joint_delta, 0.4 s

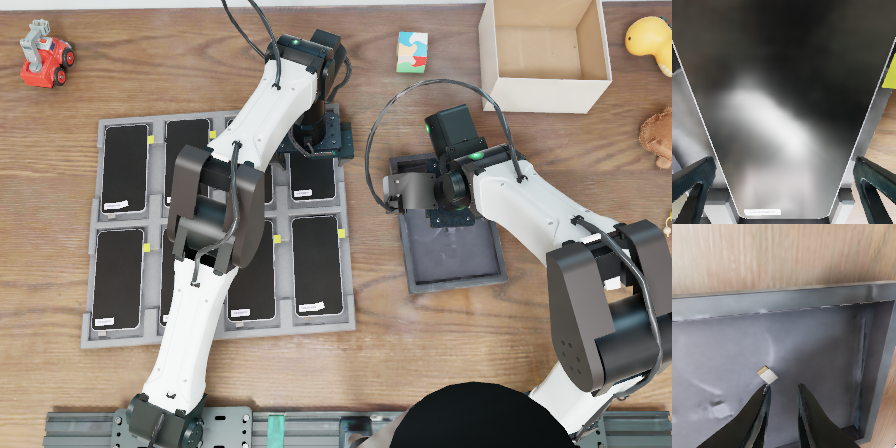R joints 18 104 62 -32 -1 -75, 355 -135 36, 25 8 -96, 97 4 26, 19. L joints -23 147 129 -78 3 -25, 430 69 20, -12 -1 -99, 6 -100 0, 92. Camera 18 15 885, 33 1 -94, 0 -100 -2

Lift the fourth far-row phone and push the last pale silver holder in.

R528451420600541746501 L500500500500500500501
